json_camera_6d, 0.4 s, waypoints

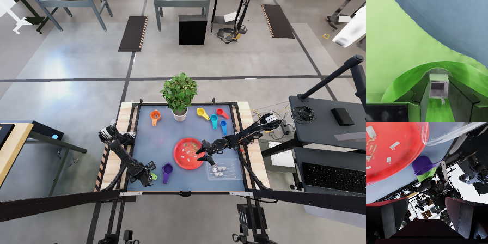R 102 236 879, -87 45 21, 10 57 -81, 52. L -286 377 948, -9 48 88, -83 45 -33, 17. Camera 1035, 0 -43 -90
{"right": {"position": [0.102, 0.236, 0.879], "rotation": [0.487, 0.684, 0.543, 0.105, 0.571, -0.814], "gripper": 0.052}, "left": {"position": [-0.286, 0.377, 0.948], "rotation": [0.550, 0.755, -0.357, -0.831, 0.450, -0.327], "gripper": 0.017}}

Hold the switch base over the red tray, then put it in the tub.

{"right": {"position": [0.102, 0.236, 0.879], "rotation": [0.488, 0.683, 0.543, 0.106, 0.571, -0.814], "gripper": 0.052}, "left": {"position": [-0.285, 0.372, 0.941], "rotation": [0.549, 0.754, -0.361, -0.831, 0.449, -0.327], "gripper": 0.000}}
